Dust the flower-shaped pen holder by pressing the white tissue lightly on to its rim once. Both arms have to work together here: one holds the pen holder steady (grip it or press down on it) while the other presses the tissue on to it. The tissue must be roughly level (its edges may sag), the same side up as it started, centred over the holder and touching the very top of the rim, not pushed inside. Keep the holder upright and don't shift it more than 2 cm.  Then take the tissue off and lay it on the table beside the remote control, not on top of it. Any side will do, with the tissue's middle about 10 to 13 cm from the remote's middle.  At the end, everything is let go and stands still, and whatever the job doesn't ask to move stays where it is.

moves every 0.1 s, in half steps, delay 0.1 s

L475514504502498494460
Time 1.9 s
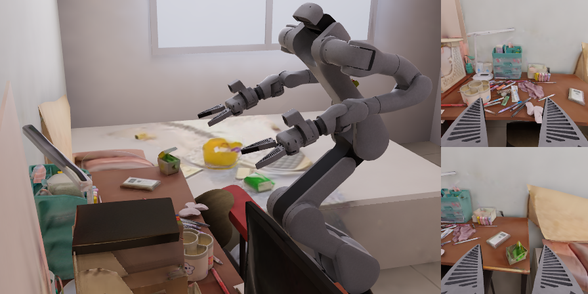C520 R477651758413536467465503594119e635601798 L518647642410532470468498595119e674601694

L451528505504494489460
L434526506504494489462
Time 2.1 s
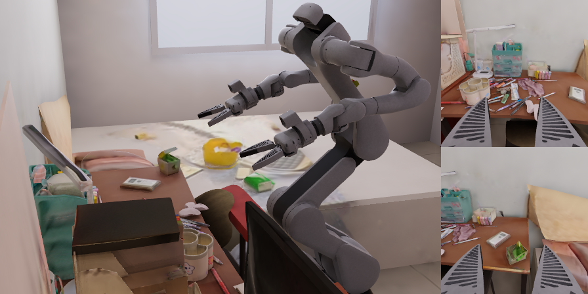C520 R477651758413536467465503594119e635601798 L514652643413537469466497594075e670608692

L430524504503494491487
L435520502501494492495
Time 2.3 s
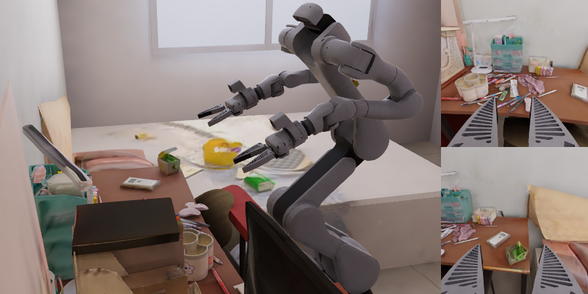C520 R477651758413536467465503594119e635601798 L507655644415542468463497593061e663620690

L436522500502494490500
L434526501504494489500
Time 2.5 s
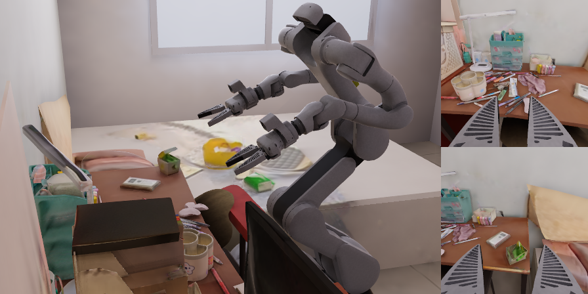C520 R477651758413536467465503594119e635601798 L503657644417544467462498592061e656628689

L436522500503494491500
L435522502503494491500
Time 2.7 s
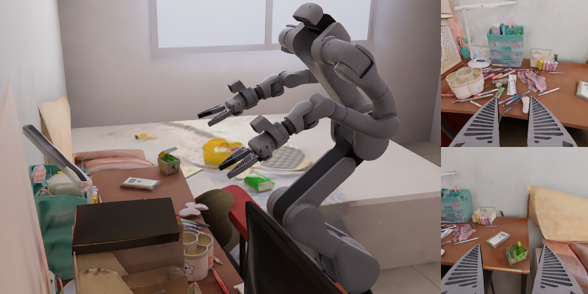C520 R477651758413536467465503594119e635601798 L496661645420549466459498591061e642638687

L435528504503494491500
L437524503503494491500
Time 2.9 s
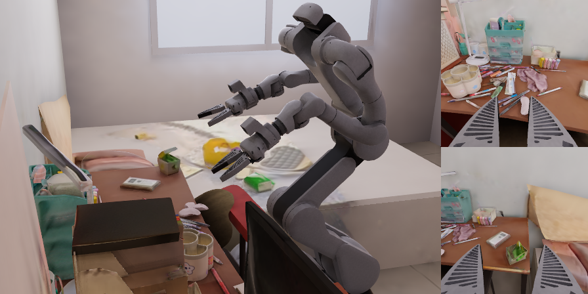C520 R477651758413536467465503594119e635601798 L489665645423553465458498591061e631644687

L442530508504494489500
L443536515504494489500
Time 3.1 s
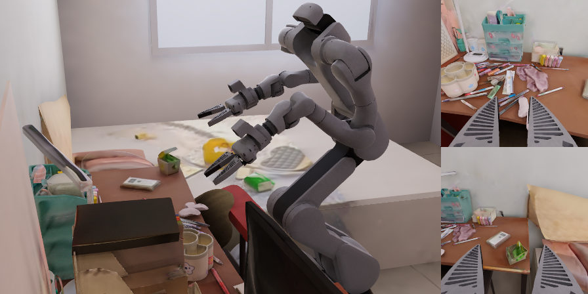C520 R477651758413536467465503594119e635601798 L485668646425556464456499590061e623646688

L450536516503494491500
L469544525505492493500
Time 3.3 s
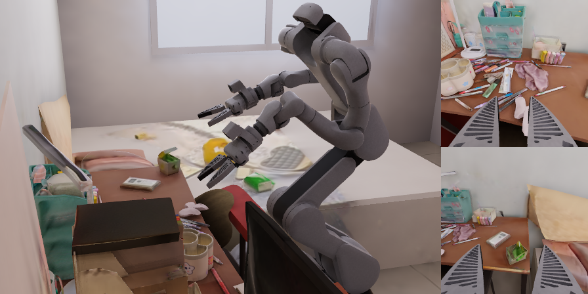C520 R477651758413536467465503594119e635601798 L479673648429560463454500589061e613648690

L483550534505490493500
L491550535505492493500
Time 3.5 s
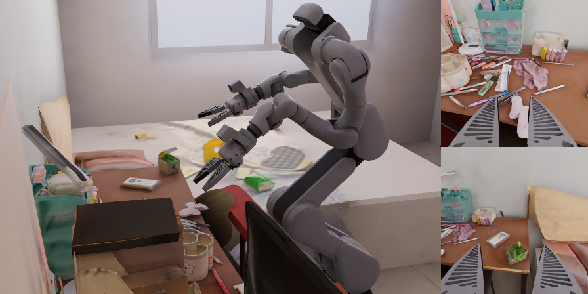C520 R477651758413536467465503594119e635601798 L477677651432562462451499587061e610647694

L496532522504496495500e496498505
L505524517501496496500e505500498
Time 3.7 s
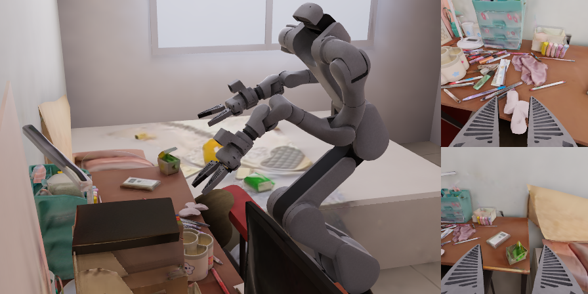C520 R477651758413536467465503594119e635601798 L476681654433564462449498586061e609647696

L510524514499494497500
L509526521503496499500
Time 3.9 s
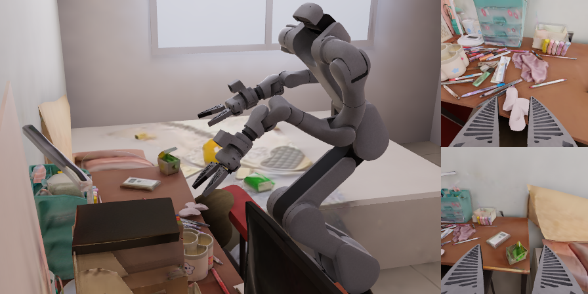C520 R477651758413536467465503594119e635601798 L477683655435564460447500585061e610647696

L508524518503496497500
L507518515e503502491
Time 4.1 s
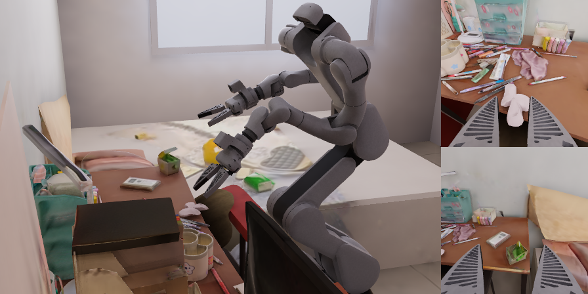C520 R477651758413536467465503594119e635601798 L478685657436565460446499584061e611646697

L506512513e504504482
L505510504499498497500
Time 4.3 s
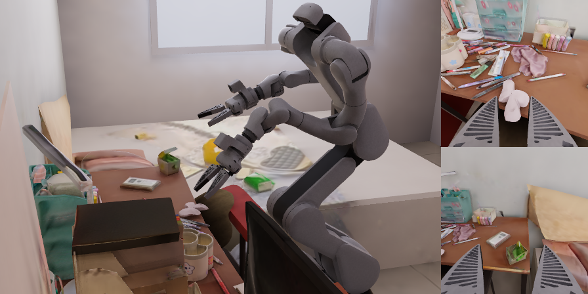C520 R477651758413536467465503594119e635601798 L478686658436566460446499584061e611646697

L502510507
L501508509e502504488
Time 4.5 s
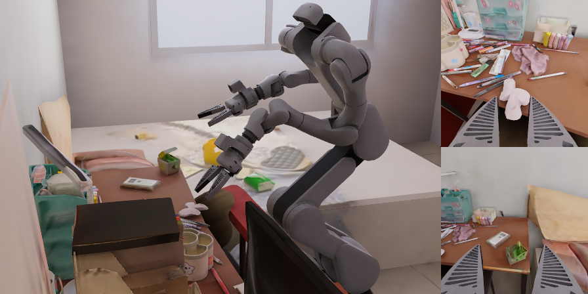C520 R477651758413536467465503594119e635601798 L479688659437566459445500584061e612647696

L504508508500498500500e502504482
L500506504
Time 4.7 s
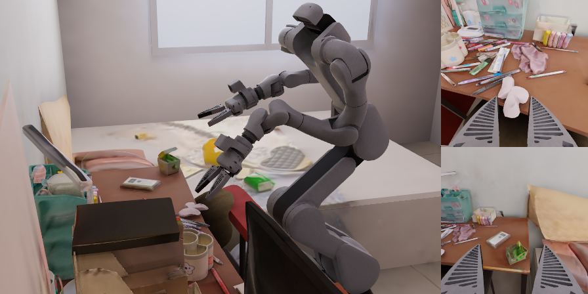C520 R477651758413536467465503594119e635601798 L480689660438567459445499583061e612647695

L499502504
hold
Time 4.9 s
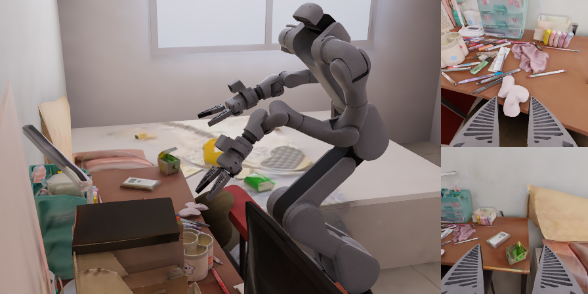C520 R477651758413536467465503594119e635601798 L479689660438566459444500583061e612647694

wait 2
L500514500
L502528501
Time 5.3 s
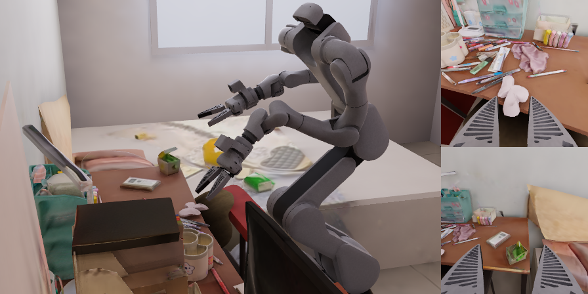C520 R477651758413536467465503594119e635601798 L479689660437566459444499583061e613647694

L503540497
L501544496503500499500e509506469
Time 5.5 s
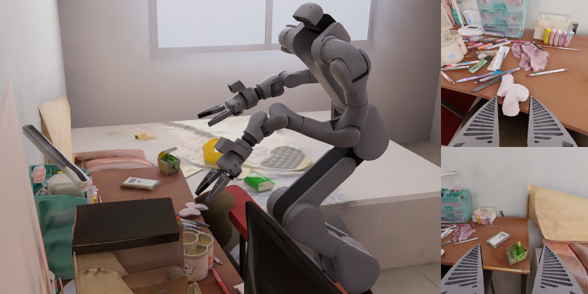C520 R477651758413536467465503594119e635601798 L479693660437566459444499583061e614647693

L496536494e500506466
L489520483
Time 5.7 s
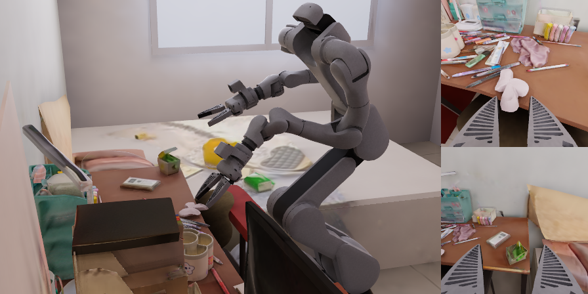C520 R477651758413536467465503594119e635601798 L479697660438567460445498583061e614648690

L490508488
L490504492
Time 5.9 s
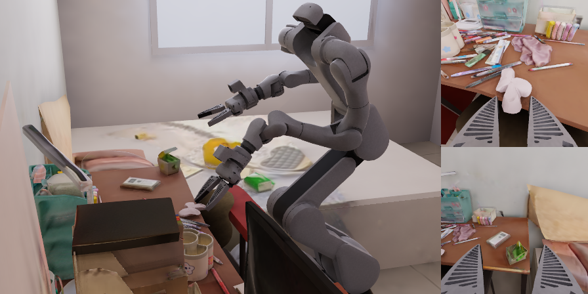C520 R477651758413536467465503594119e635601798 L478698659438567459444499583061e613648689

L492502497
L496500499
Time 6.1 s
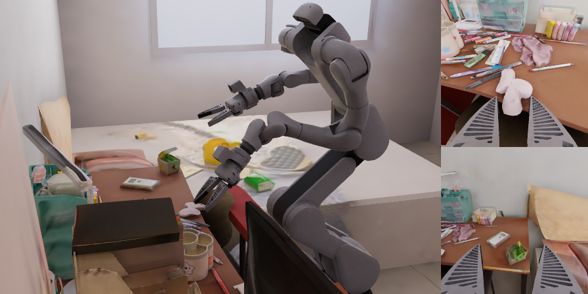C520 R477651758413536467465503594119e635601798 L478699658438567459444499583061e613648688

L498500499500500500495e500502489
L498500499500500500495e500502489
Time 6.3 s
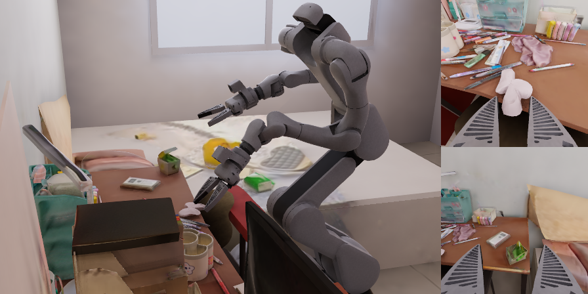C520 R477651758413536467465503594119e635601798 L478699658438567459444499583060e613648688

L499498497500500500493
L498498499500500500493
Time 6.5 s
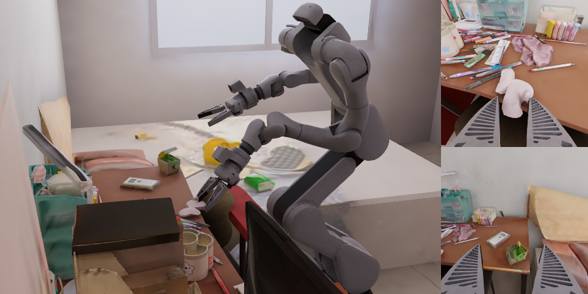C520 R477651758413536467465503594119e635601798 L477699658438567459444499583055e612648687

L500500500500500500493
L501500498500500500493
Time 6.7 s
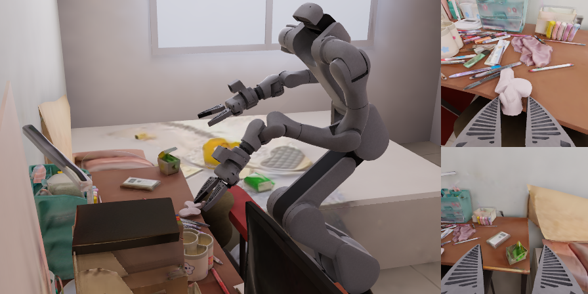C520 R477651758413536467465503594119e635601798 L477699658438567459444499583049e612648687

L501500498500500500493
L501500498500500500493
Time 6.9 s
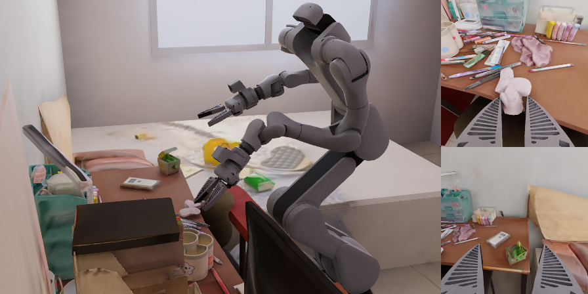C520 R477651758413536467465503594119e635601798 L477699658438567459444499583044e612648687

L500500500500500500493
L500500500500500500493
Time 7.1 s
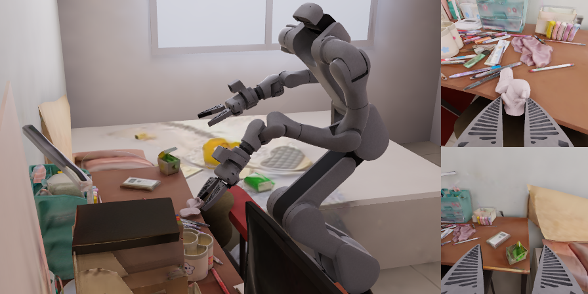C520 R477651758413536467465503594119e635601798 L477699658438567459444499583043e612648687

L500500500500500500495
L500500500500500500495
